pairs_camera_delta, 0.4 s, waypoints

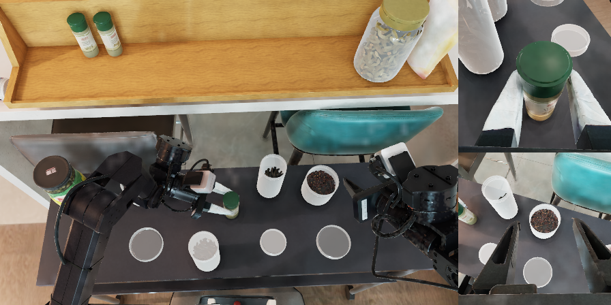R 238 45 691, -30 -41 86, 93 -34 16, 52. L 5 118 894, 93 32 19, -22 88 -41, 37. Camera 776, -1 -45 -89

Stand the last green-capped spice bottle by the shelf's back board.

R: position x=+0 y=+0 z=+0 rotation rx=+0.1 ry=+0.1 rz=+0.1 grip=+1 | L: position x=-4 y=-17 z=-29 rotation rx=-0.1 ry=-0.1 rz=-0.2 grip=-37
